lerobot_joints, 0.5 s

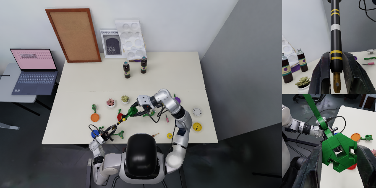R joints -98 -39 29 7 51 58 75, 233 55 340, -32 84 -44, 94 35 -1, 40. L joints 15 26 11 2 -51 -44 -75, 193 176 155, 55 -71 44, -68 -68 -25, 15. Camera -9 14 1030, 44 1 -90, 3 -100 1
{"right_j1.pos": -98.1, "right_j2.pos": -38.9, "right_j3.pos": 29.2, "right_j4.pos": 6.9, "right_j5.pos": 50.7, "right_j6.pos": 58.5, "right_j7.pos": 75.4, "right_grip.pos": 49, "left_j1.pos": 14.6, "left_j2.pos": 25.9, "left_j3.pos": 10.6, "left_j4.pos": 1.6, "left_j5.pos": -50.7, "left_j6.pos": -43.7, "left_j7.pos": -74.9, "left_grip.pos": 18}

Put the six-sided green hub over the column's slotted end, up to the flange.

{"right_j1.pos": -98.8, "right_j2.pos": -36.7, "right_j3.pos": 30.9, "right_j4.pos": 11.5, "right_j5.pos": 49.2, "right_j6.pos": 55.2, "right_j7.pos": 76.9, "right_grip.pos": 0, "left_j1.pos": 14.6, "left_j2.pos": 25.9, "left_j3.pos": 10.6, "left_j4.pos": 1.6, "left_j5.pos": -50.7, "left_j6.pos": -43.7, "left_j7.pos": -75.0, "left_grip.pos": 0}
